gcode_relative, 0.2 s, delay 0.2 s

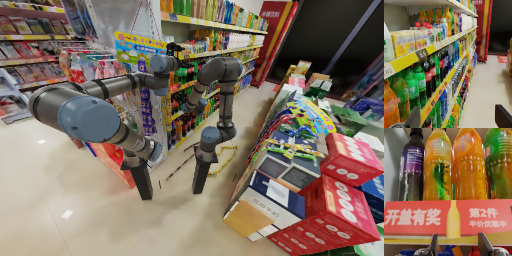R 533 -46 839, 55 75 37, 80 -60 0, 50. L 334 -83 1140, 87 -46 -19, -47 -88 0, 88. Camera -576 3 1346, 75 -17 -63, -14 -99 9

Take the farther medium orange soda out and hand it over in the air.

T1 G91 G1 X0.1 Y7.3 Z-7.9 A0.0 B-0.1 C-0.3 S50.2
T2 G91 G1 X0.0 Y0.0 Z0.0 A0.0 B0.0 C-0.7 S87.6
